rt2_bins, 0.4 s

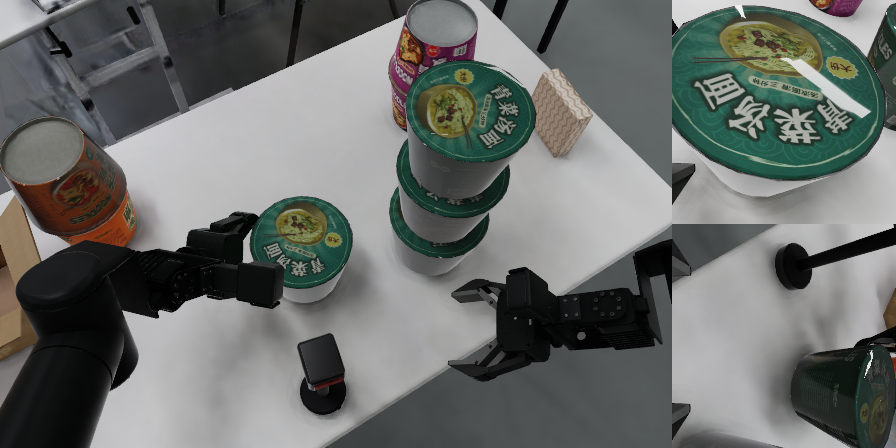R 356 -156 40, 46 64 -62, 81 -58 0, 89. L 582 38 55, 27 -58 -77, -69 44 -57, 74. Camera 234 87 781, 41 -21 -89, -46 -89 0

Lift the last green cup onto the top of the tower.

0 127 129 128 128 128 126 44 121 122 128 130 130 120 79
